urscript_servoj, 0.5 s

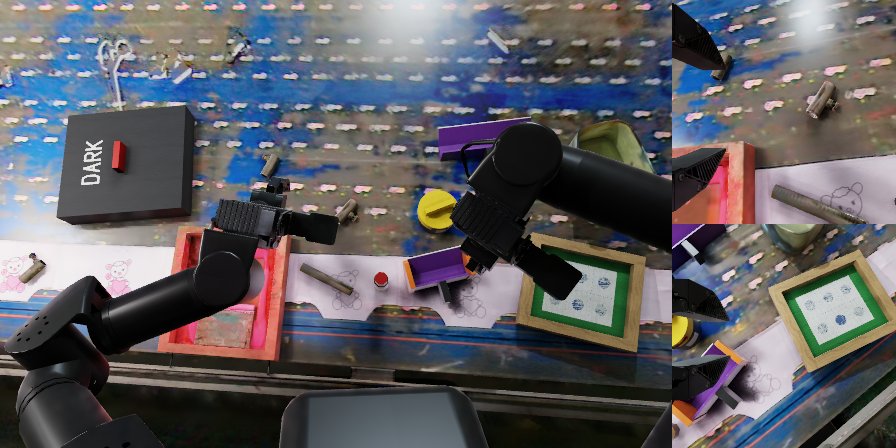R joints -90 -40 98 -100 28 -80 80, 360 -199 160, 9 -21 -97, -78 59 -20, 38. L joints -42 50 -66 -124 -49 58 -79, 448 194 108, 36 3 -93, -92 17 -35, 83. Camera 153 -3 1015, 28 9 -95, 4 -100 -8
servoj([-1.5687, -0.6898, 1.7027, -1.7417, 0.4809, -1.3984, 1.3903]) # right
rq_move(160) # right
servoj([-0.7285, 0.8680, -1.1589, -2.1717, -0.8586, 1.0078, -1.3859]) # left
rq_move(49) # left

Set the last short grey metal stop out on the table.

servoj([-1.6124, -0.6889, 1.7455, -1.7541, 0.5161, -1.3787, 1.3250]) # right
rq_move(157) # right
servoj([0.0764, 1.0889, -0.3779, -2.4724, -0.4114, 1.2158, -0.7178]) # left
rq_move(48) # left
